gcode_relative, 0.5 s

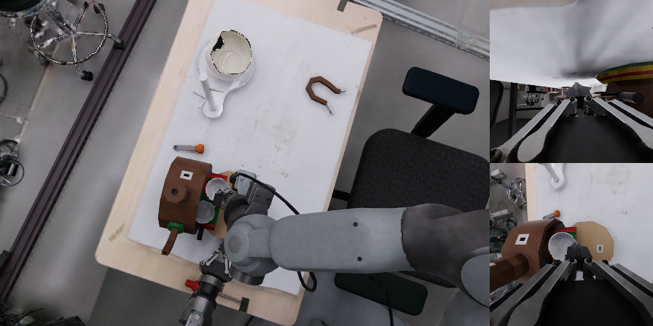R 456 -249 180, 33 -12 -94, -88 -40 -26, 4. L 383 -159 36, 24 -85 -47, 96 28 0, 0. Camera 399 -233 1037, 8 -11 -99, -78 -62 1

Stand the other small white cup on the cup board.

T1 G91 G1 X7.1 Y2.2 Z-4.2 A0.0 B0.0 C0.0 S0.0
